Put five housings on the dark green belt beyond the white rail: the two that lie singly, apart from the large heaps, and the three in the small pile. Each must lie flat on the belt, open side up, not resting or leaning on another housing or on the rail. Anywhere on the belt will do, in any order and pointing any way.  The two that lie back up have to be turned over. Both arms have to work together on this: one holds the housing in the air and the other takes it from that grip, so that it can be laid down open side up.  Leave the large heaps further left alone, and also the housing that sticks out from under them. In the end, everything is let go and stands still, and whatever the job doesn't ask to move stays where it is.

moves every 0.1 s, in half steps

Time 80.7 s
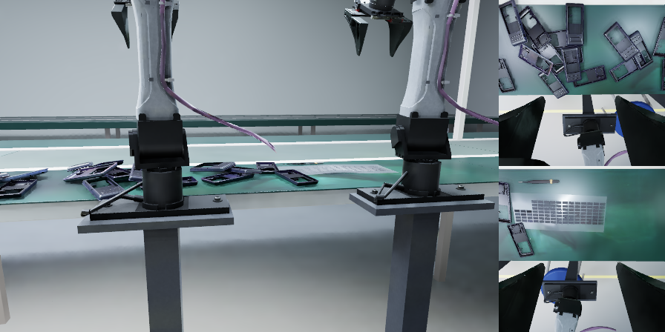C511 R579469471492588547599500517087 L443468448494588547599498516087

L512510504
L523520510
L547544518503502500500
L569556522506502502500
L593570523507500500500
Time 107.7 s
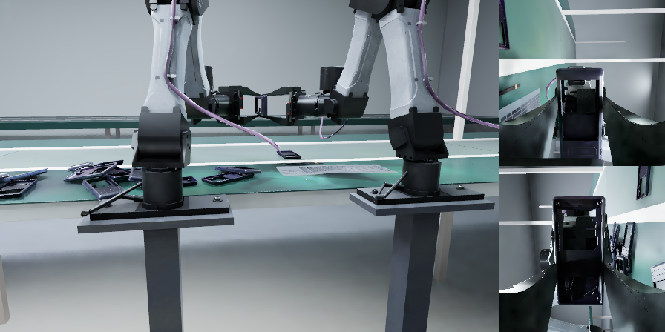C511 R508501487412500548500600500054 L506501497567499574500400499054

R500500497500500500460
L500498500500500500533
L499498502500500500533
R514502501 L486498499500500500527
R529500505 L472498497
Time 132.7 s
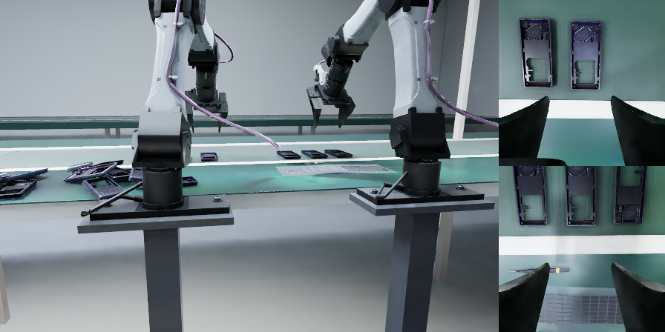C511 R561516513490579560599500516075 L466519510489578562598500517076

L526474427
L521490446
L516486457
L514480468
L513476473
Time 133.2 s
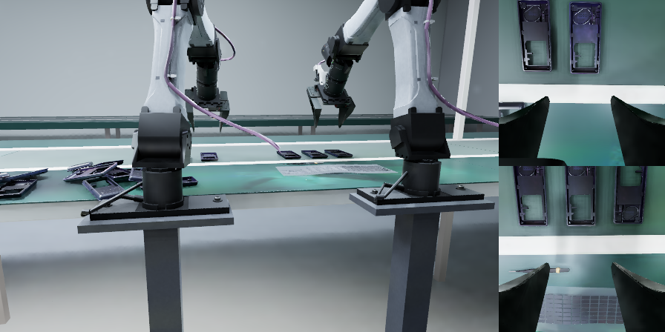C511 R561516513490579560599500516075 L467519505489579560598500517076

L514480475
L514482475
L514484475
L514482475
L513482483
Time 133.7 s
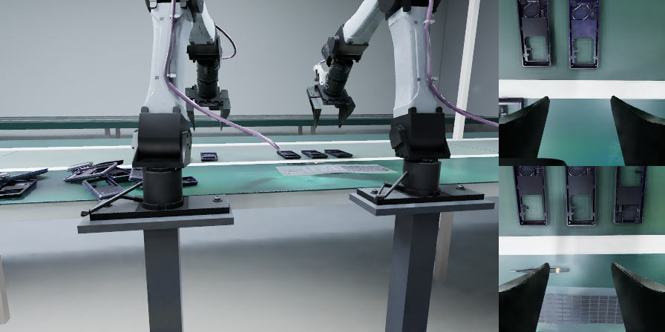C511 R561516513490579560599500516075 L468517503490579560599500517076

L509488492
L504498495
L501506496
L500506497
hold
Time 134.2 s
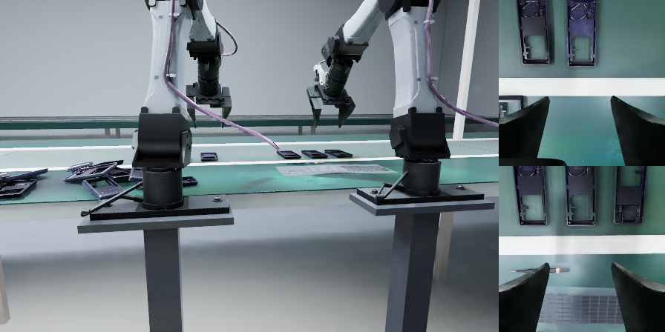C511 R561516513490579560599500516075 L469516502490579561599500517076

hold
hold
hold
hold
hold
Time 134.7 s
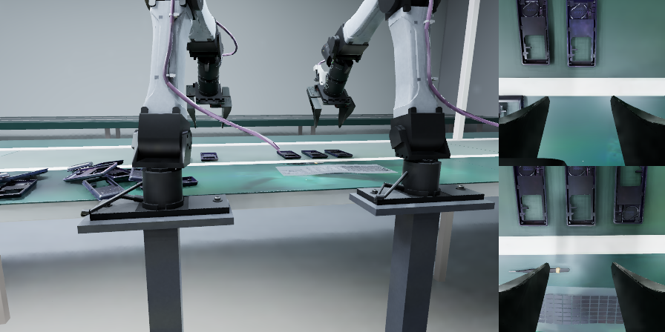C511 R561516513490579560599500516075 L469516502490579561599500517076

hold
hold
hold
hold
hold
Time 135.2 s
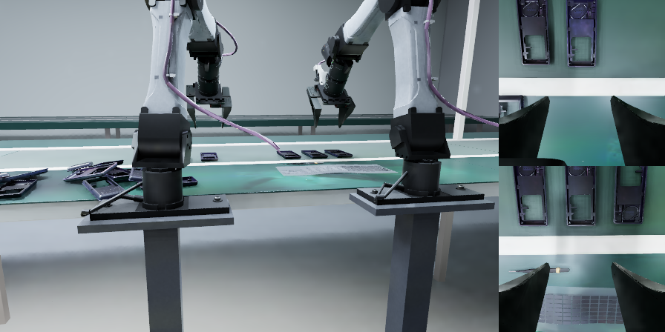C511 R561516513490579560599500516075 L469516502490579561599500517076

done
